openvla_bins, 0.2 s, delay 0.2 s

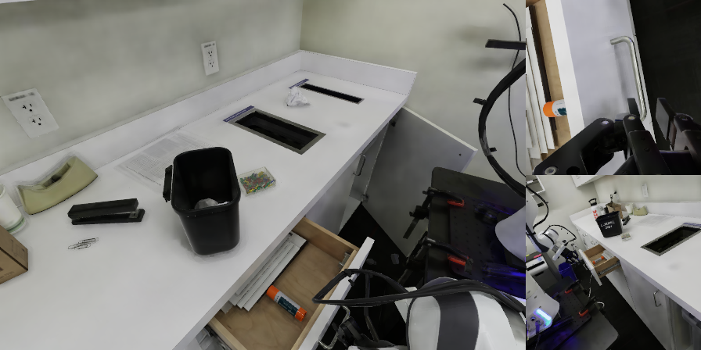R 169 332 503, -13 31 94, 53 82 -20, 23. Camera 502, -1 -76 -65

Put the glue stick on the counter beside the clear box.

123 118 124 117 148 146 77
